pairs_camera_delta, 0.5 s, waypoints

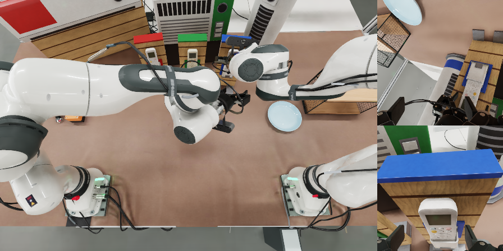R 197 -310 837, 6 -41 91, 99 13 0, 88. L 195 -143 722, 58 -48 66, -81 -24 53, 88. Camera 929, -1 -36 -93

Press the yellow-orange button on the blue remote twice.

R: position x=+3 y=+36 z=-73 rotation rx=-0.2 ry=+1.4 rz=-0.6 | L: position x=+0 y=+0 z=+0 rotation rx=+0.0 ry=+0.1 rz=-0.1 grip=+1
